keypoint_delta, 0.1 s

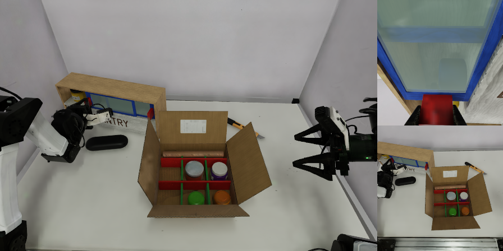R 269 404 367, -85 42 32, -35 0 -93, 85. L -381 544 717, -4 -3 100, 0 100 3, 32. Camera 678, 1 67 74, 100 -2 0

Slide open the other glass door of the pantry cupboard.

R500500500501499504498500496 L523497491503495500503516502
